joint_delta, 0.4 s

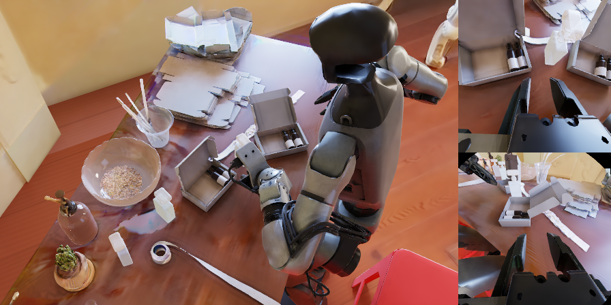R joints 28 -31 -11 11 26 -37 63, 117 -219 54, 66 65 -38, 70 -71 -1, 33. L joints -8 63 -34 -46 -72 33 36, 193 79 55, 56 -41 -72, -46 -88 13, 31. Camera -60 646 1005, 28 -51 -81, -88 -48 0

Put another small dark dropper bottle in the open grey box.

R500500500500500500500499 L468491515561466468570501
